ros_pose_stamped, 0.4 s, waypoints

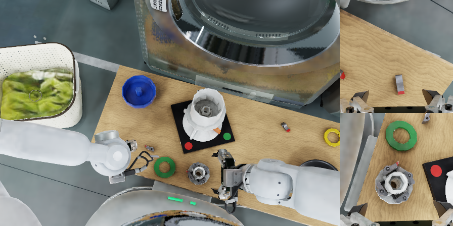R 301 -61 201, 11 39 -92, 94 25 22, 96. L 307 251 175, 27 16 -95, -45 89 3, 80. Camera 105 22 1264, 31 8 -95, 26 -97 0
right_pose: {position: {x: 0.3012, y: -0.0607, z: 0.2012}, orientation: {x: -0.579, y: -0.789, z: -0.194, w: 0.070}}
right_gripper: {position: 0.0958}
left_pose: {position: {x: 0.3069, y: 0.2509, z: 0.1752}, orientation: {x: -0.224, y: 0.962, z: 0.049, w: 0.150}}
left_gripper: {position: 0.0802}

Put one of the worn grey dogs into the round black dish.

right_pose: {position: {x: 0.3021, y: -0.0563, z: 0.2018}, orientation: {x: -0.542, y: -0.825, z: -0.152, w: 0.047}}
right_gripper: {position: 0.0961}
left_pose: {position: {x: 0.3074, y: 0.2631, z: 0.1731}, orientation: {x: -0.252, y: 0.952, z: 0.046, w: 0.167}}
left_gripper: {position: 0.0812}
